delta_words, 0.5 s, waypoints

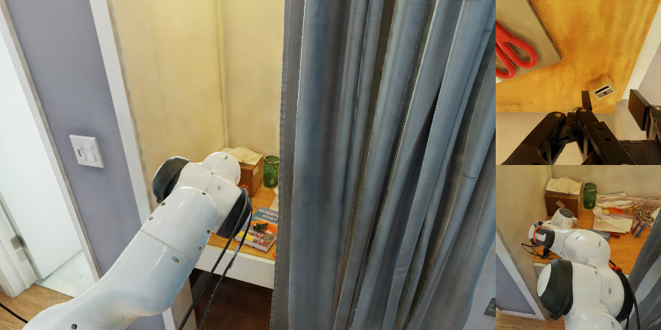R -240 745 944, -42 90 11, -28 -1 -96, 41. Camera 793, -1 43 90, 100 2 0

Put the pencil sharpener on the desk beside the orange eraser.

R left 14 down 31 away 6 tipaway 0 close 4
